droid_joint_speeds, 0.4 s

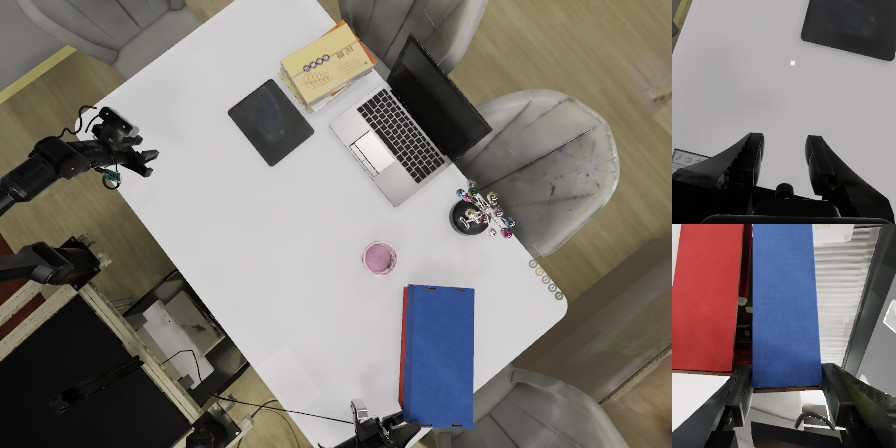R joints -43 116 -49 -31 -64 -72, 423 -541 109, 96 -26 -12, 11 -5 99, 55. L joints 9 90 -64 0 44 -2, 351 352 141, 45 8 -89, 17 -99 0, 35. Camera 533 -142 1063, 6 7 -100, 77 -64 0

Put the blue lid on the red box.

[-0.02, 0.02, 0.01, -0.04, -0.01, -0.01, 0.45, 0.00, 0.00, 0.00, 0.00, 0.00, 0.00, 0.61]
